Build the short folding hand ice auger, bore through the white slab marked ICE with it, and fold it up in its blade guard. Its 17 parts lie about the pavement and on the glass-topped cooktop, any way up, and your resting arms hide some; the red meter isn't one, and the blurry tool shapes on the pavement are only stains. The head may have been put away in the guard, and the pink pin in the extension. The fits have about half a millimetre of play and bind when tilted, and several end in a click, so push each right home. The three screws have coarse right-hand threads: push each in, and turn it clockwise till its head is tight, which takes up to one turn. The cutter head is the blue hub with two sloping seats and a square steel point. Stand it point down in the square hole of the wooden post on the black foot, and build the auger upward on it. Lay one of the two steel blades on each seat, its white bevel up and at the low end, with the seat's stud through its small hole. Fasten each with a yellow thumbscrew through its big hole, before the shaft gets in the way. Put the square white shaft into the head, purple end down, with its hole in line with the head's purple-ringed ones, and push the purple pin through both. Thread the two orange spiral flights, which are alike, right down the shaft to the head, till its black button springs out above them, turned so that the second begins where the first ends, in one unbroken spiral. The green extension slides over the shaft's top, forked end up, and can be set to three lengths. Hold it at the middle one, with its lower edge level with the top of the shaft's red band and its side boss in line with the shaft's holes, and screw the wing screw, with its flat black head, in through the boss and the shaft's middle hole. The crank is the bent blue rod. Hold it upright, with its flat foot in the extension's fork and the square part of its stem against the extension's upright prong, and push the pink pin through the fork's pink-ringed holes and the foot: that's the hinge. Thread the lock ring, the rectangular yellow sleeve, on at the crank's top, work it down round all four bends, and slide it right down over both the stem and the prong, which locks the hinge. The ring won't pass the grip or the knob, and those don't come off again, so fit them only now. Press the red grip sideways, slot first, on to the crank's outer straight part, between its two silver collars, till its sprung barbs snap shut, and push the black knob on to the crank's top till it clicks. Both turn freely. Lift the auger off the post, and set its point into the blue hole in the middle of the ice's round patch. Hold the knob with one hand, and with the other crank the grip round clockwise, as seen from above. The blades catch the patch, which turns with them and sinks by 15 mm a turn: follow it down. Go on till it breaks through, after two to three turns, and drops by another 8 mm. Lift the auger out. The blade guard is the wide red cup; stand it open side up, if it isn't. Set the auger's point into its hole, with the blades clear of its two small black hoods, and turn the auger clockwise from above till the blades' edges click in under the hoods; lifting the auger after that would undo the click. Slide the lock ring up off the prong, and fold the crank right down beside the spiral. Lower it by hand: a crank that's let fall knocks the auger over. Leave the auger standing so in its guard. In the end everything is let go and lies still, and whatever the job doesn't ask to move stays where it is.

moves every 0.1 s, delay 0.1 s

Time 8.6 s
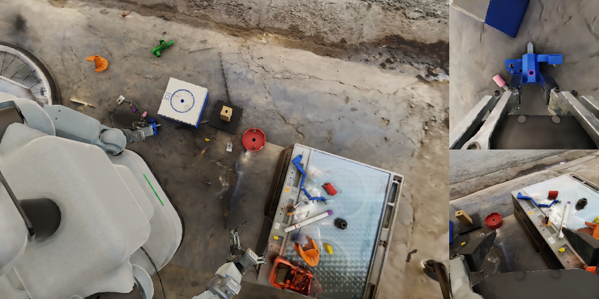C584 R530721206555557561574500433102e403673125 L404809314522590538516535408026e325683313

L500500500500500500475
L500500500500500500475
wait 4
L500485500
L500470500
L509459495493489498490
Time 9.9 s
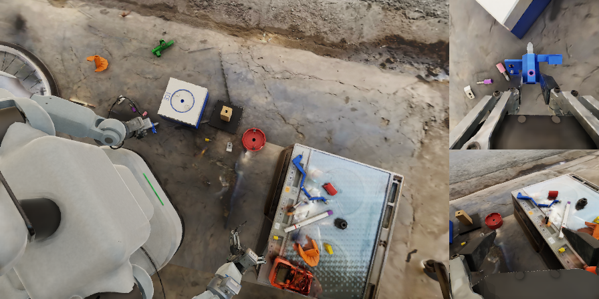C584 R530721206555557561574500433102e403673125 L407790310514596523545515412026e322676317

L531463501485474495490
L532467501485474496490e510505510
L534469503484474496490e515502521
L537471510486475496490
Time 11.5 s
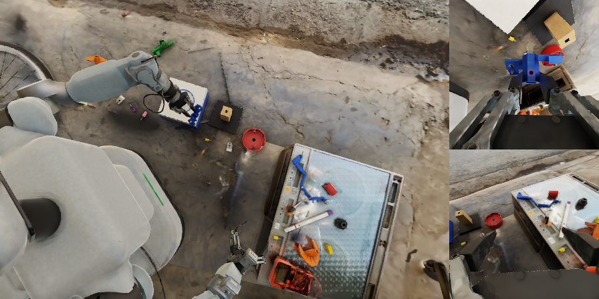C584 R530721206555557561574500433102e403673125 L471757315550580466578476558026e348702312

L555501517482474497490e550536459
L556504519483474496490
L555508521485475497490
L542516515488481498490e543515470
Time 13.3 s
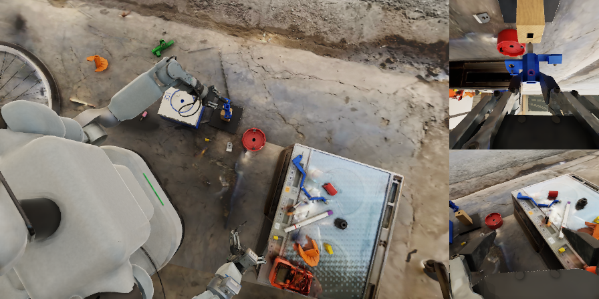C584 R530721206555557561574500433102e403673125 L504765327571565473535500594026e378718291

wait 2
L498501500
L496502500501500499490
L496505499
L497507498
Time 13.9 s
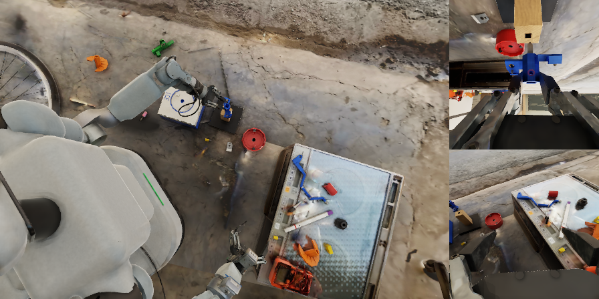C584 R530721206555557561574500433102e403673125 L503765327572565474535499594026e378718290

L499509498
L499511498e504501493
L499511498e505501493
L499510499
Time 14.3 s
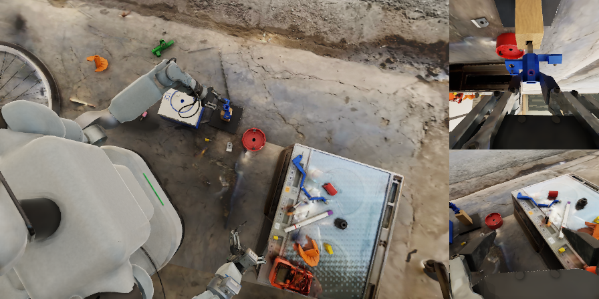C584 R530721206555557561574500433102e403673125 L503769327572565474535499594026e378718289

L499506501
L499506500
L499509500
L499511500
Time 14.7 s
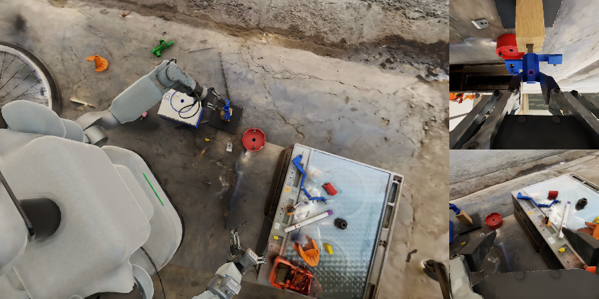C584 R530721206555557561574500433102e403673125 L503770326572564474535499594026e379718288

L498513501
L497516501
L496518502
L494517502500499503490
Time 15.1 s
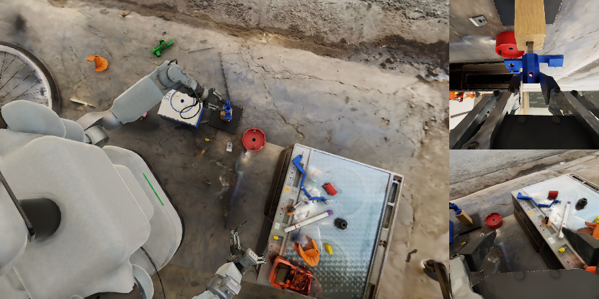C584 R530721206555557561574500433102e403673125 L505770326574562473536498593026e379718288

L492516503500498503490
L491516503500498504490
L492512502500499503490
L492512502501499503490
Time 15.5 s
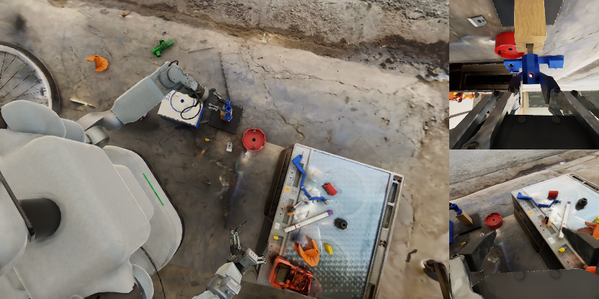C584 R530721206555557561574500433102e403673125 L505771326574562473535499594026e380718288

L492512502501499503490
L492512502500499503490
L492512502500499503490
L492512503500499503490
L492512503500499503490
L492512502500499503490
L492512502500499503490
L492512502500499503490
L492510503499499500490
L492507503498499496490
L493505503498499494490
L494503502498499494490
L495500502497499493490
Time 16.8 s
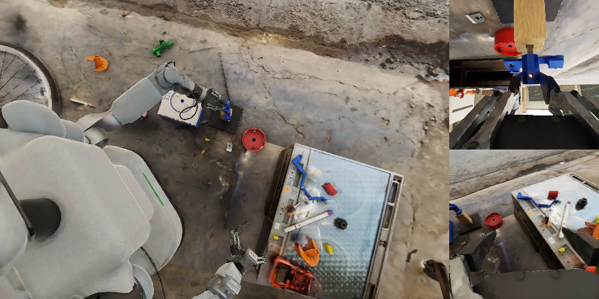C584 R530721206555557561574500433102e403673125 L504771326578556472535498594026e379719286

L496498502497499492490e505501489
L498502502498500496490e509502489
L500506502
L500506501
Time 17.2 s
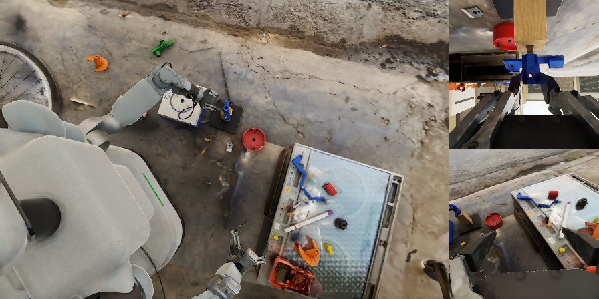C584 R530721206555557561574500433102e403673125 L503771326582548470535498594026e380719283

L499506500
L499506501
L498507501
L499507501
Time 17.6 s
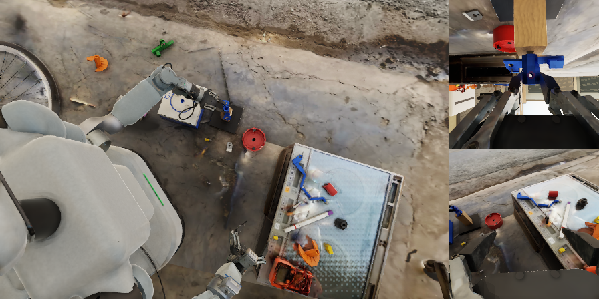C584 R530721206555557561574500433102e403673125 L503773326582548470535498594026e381719283

L499507501e504500496
L499505501e504500496
L499502501
L499502501
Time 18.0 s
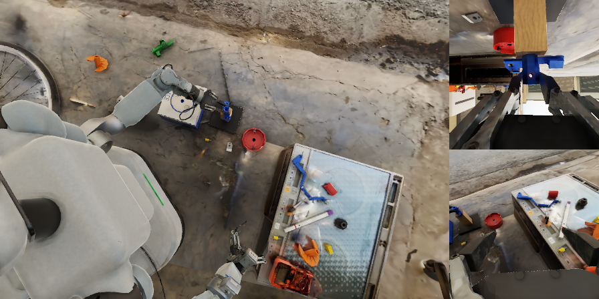C584 R530721206555557561574500433102e403673125 L503775326583548470535498594026e382719283

L499502501
L499502501
L499502501
L499502501
L499502501
L499502501
L499502501
L499502501
L499502501
L499502501
L500500501500500500514
L500499501500500499509
L500499501500500499507
hold
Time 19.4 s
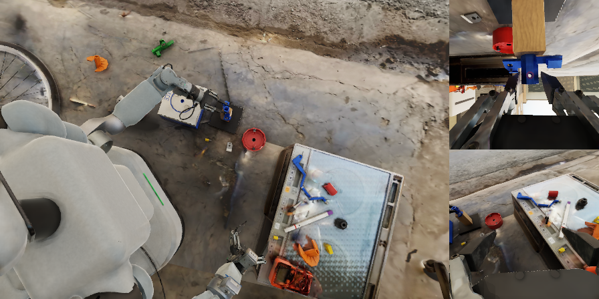C584 R530721206555557561574500433102e403673125 L503775327583548471535497594034e383719283

hold
hold
hold
hold
L485492505500500501523
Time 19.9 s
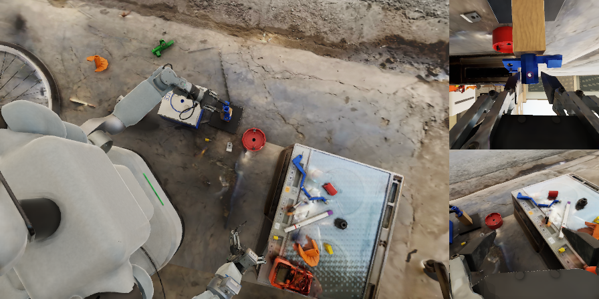C584 R530721206555557561574500433102e403673125 L503775327583547470535497594034e382719283

L471484510500500501523
L470486504514502503516
L478490490526505506500
L486487478530508505500
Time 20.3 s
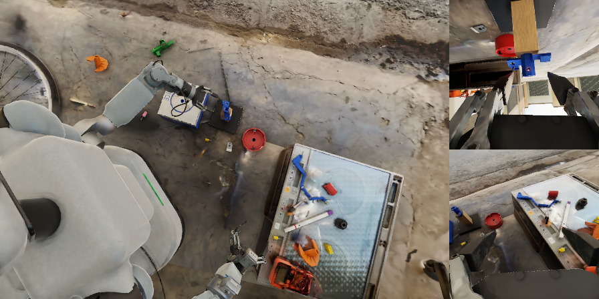C584 R530721206555557561574500433102e403673125 L494771329580555476537487592056e373718281

L489486478530508503500e452488495
L490489478530509501500e448485505
L489494477530511501500
L492495476528512498500
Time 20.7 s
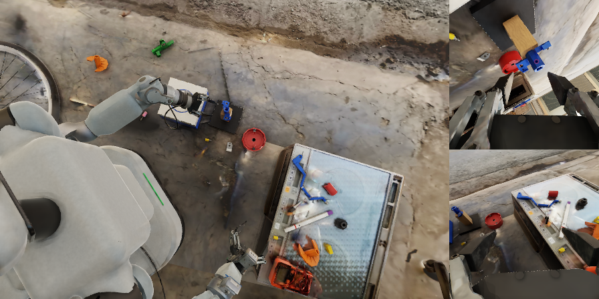C584 R530721206555557561574500433102e403673125 L489767324576565496547451573056e356714279

L493495478528512496500e462482507
L492499480527512495500e463480513
L492500477527514495500
L493502478526515494500
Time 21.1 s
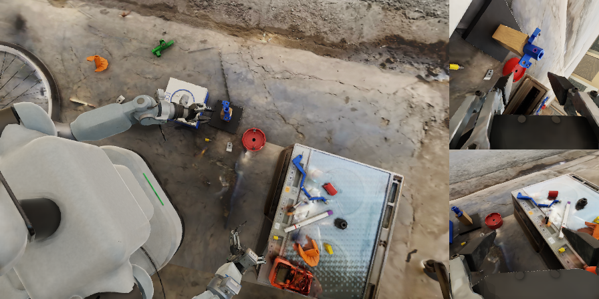C584 R530721206555557561574500433102e403673125 L487765318580559511552423536056e342707281

L494502479525515493500
L493506482524516493500
L494507482523517493500
L494508485523517493500
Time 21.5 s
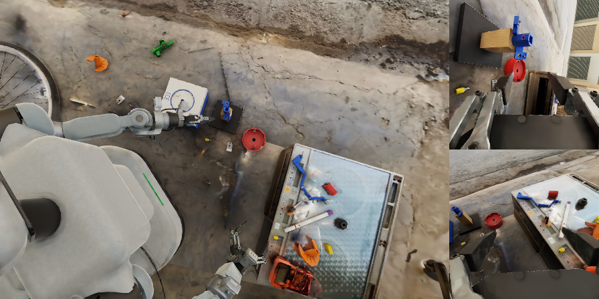C584 R530721206555557561574500433102e403673125 L486764311589544512545411492056e335702286

L495508485522518493500
L497508486522519493500
L499507489522520492500
L500508488522521492500
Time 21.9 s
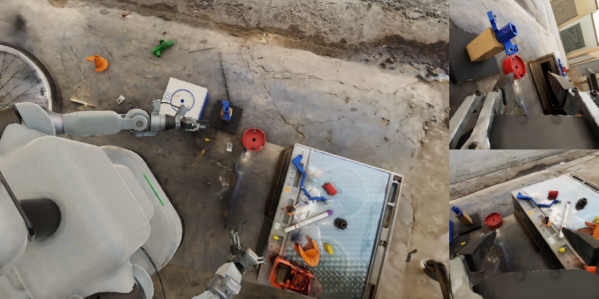C584 R530721206555557561574500433102e403673125 L484766306595531500527417452056e334699296

L500509490522521493500
L501509490521522494500
L501509490521522494500
L503509491520523495500
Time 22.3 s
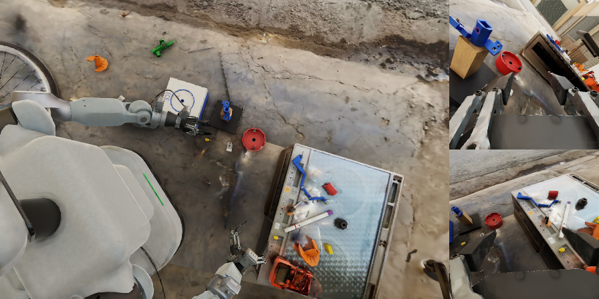C584 R530721206555557561574500433102e403673125 L484769301594524478498436423056e339699308

L503510490520523496500
L505509493521523496500
L504510491520524497500
L506509492520524497500
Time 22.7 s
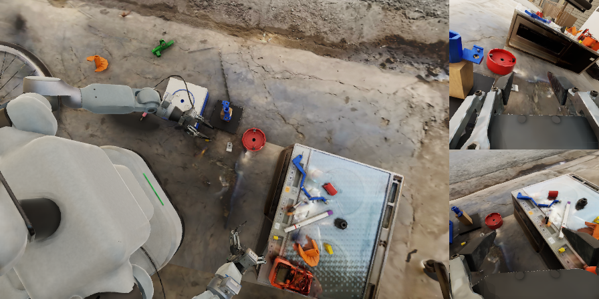C584 R530721206555557561574500433102e403673125 L485773297584529454467462414056e348698319

L507509493520524498500
L507510492520524499500
L507510492521523500500
L508511491521523501500
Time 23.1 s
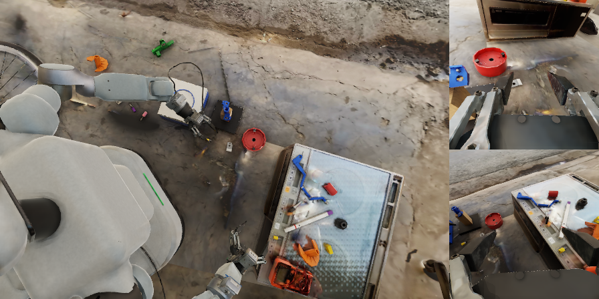C584 R530721206555557561574500433102e403673125 L486778294565545439437488423056e361697329

L509510490521523502500
L511509490522522502500
L511509489522522502500
L512510487522522504500
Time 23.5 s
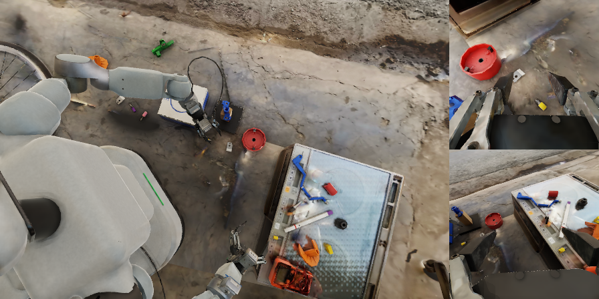C584 R530721206555557561574500433102e403673125 L489784292543568440416506447056e375696335

L512512488523521504500
L513511488524520504500
L511514489525519505500
L514514488525518505500
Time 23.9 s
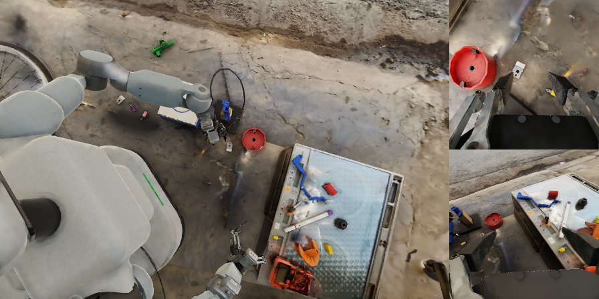C584 R530721206555557561574500433102e403673125 L493790290521589459404512476056e393695336

L513516490526517505500
L513518492527515506500
L514520493528514506500
L516522494528514505500
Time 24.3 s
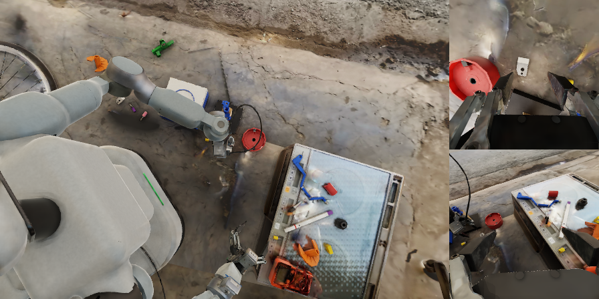C584 R530721206555557561574500433102e403673125 L499796287508599493400508503056e416695330

L515524496529513505500
L507515500518507503500
L501506501505502502500
L499502509
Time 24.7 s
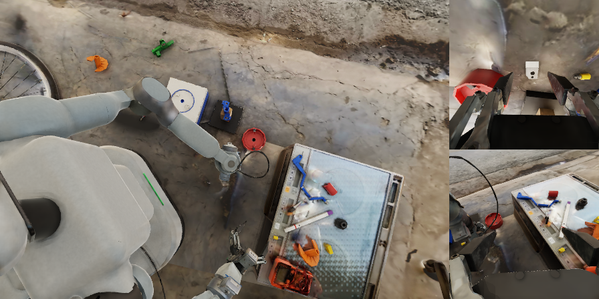C584 R530721206555557561574500433102e403673125 L504803284504598522402500518056e435694315

L500500502
hold
hold
L500508502501500500493
L499514504501500500493
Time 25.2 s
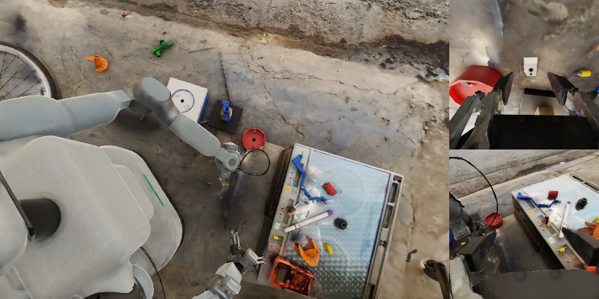C584 R530721206555557561574500433102e403673125 L505803286503597522402499517056e435694315

L496514504501500500495
L496513503
L498512502
L498511502
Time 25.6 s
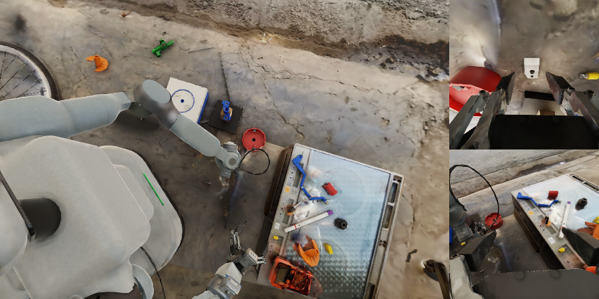C584 R530721206555557561574500433102e403673125 L505808288504597523401500517050e435695314

L497508501
L497508500
L498509499
L497509500
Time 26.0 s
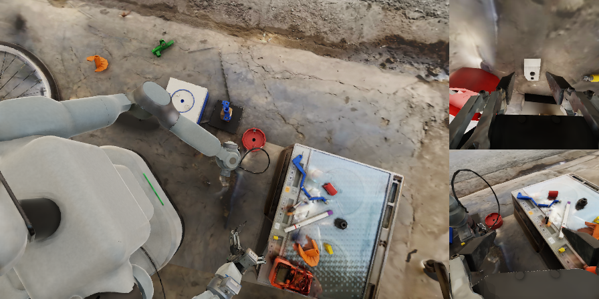C584 R530721206555557561574500433102e403673125 L505810289504597523401500517050e434696312

L497509500e495507493
L497507500e495506494
L497504497
L499501498
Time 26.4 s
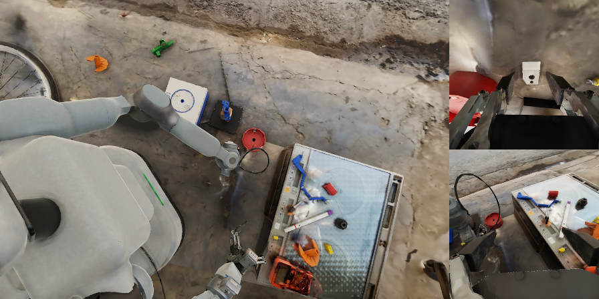C584 R530721206555557561574500433102e403673125 L504813289503597524402499517050e433698311

hold
hold
hold
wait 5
L500500500500500500460
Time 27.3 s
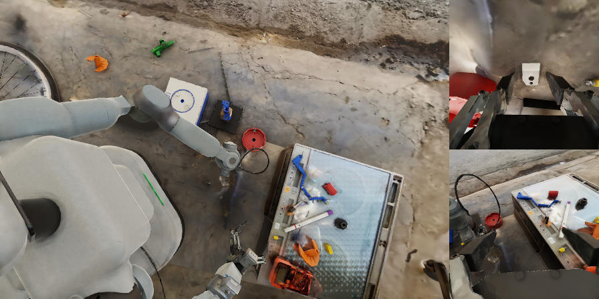C584 R530721206555557561574500433102e403673125 L504813289503597523402499517050e433698310

L500500500500500500460
L500500500500500500461
L500500500500500500474
L500500500500500500474
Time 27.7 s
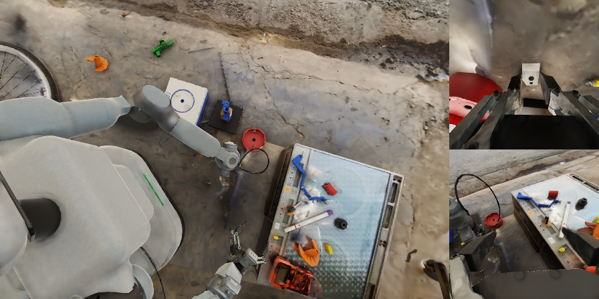C584 R530721206555557561574500433102e403673125 L504813289503597523402499517027e433698311

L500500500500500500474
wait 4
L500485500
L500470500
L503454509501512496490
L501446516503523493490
